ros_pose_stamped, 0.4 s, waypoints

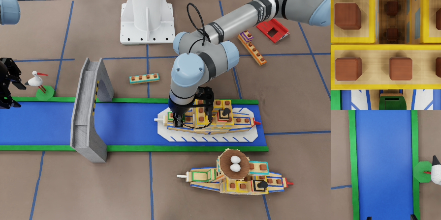R 510 -395 216, -1 1 -100, -100 7 1, 57. L 541 88 62, 0 -1 -100, 100 -9 0, 32. Camera 845 -9 791, -42 7 -91, 8 100 5
right_pose: {position: {x: 0.5097, y: -0.3948, z: 0.2157}, orientation: {x: -0.680, y: 0.733, z: 0.005, w: 0.001}}
right_gripper: {position: 0.0572}
left_pose: {position: {x: 0.5414, y: 0.0881, z: 0.0616}, orientation: {x: 0.737, y: 0.676, z: -0.003, w: 0.004}}
left_gripper: {position: 0.0319}

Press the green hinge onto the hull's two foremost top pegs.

right_pose: {position: {x: 0.5097, y: -0.3947, z: 0.2157}, orientation: {x: -0.680, y: 0.733, z: 0.005, w: 0.001}}
right_gripper: {position: 0.0573}
left_pose: {position: {x: 0.5408, y: 0.0922, z: 0.0566}, orientation: {x: 0.736, y: 0.677, z: -0.002, w: 0.000}}
left_gripper: {position: 0.0004}
